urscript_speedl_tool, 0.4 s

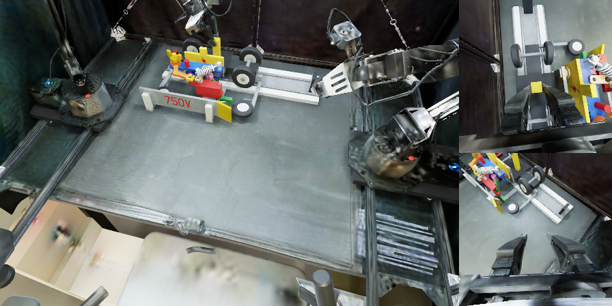R 233 497 578, -35 71 61, 86 -1 51, 44. L -54 566 887, 56 82 -15, -27 0 -96, 22. Camera 708, -1 81 59, 100 1 0

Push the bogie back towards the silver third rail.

speedl(in_tool([0.000, 0.000, 0.000, 0.00, 0.00, 0.00]), a=5) # right
rq_move(65) # right
speedl(in_tool([-0.016, 0.000, -0.011, -0.03, -0.01, -0.02]), a=5) # left
rq_move(185) # left
